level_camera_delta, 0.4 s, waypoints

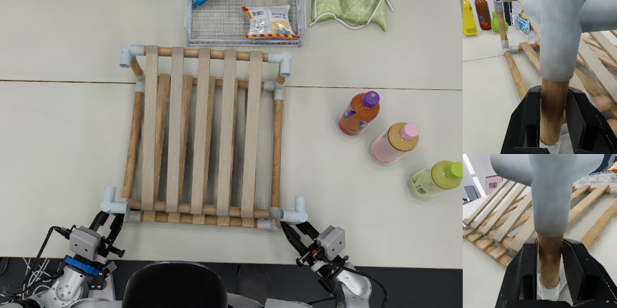R 112 862 100, -66 8 75, 74 26 62, 19. L -225 856 124, 42 9 90, 91 2 -42, 18. Camera 947, 0 96 26, 100 0 0

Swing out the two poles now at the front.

R499500500500500500493 L501500499500501500486
